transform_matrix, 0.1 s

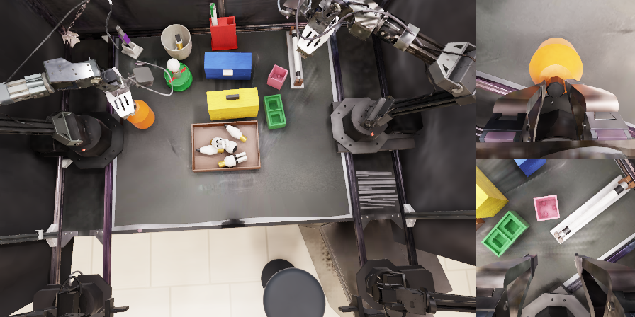R 181 -252 242, 9 12 -99, 77 -64 0, 40. L 73 303 152, 1 0 -100, -93 -37 -1, 20. Camera -287 -21 1020, 19 -1 -98, -6 -100 0
right matrix: 0.630 0.771 0.091 0.181 0.763 -0.636 0.115 -0.252 0.146 -0.003 -0.989 0.242; gripper: 0.040
left matrix: 0.373 -0.928 0.010 0.073 -0.928 -0.373 -0.003 0.303 0.006 -0.008 -1.000 0.152; gripper: 0.020

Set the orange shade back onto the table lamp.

right matrix: 0.631 0.770 0.089 0.181 0.762 -0.638 0.114 -0.252 0.145 -0.004 -0.989 0.242
left matrix: 0.419 -0.908 0.009 0.092 -0.908 -0.419 -0.008 0.284 0.011 -0.005 -1.000 0.205; gripper: 0.000
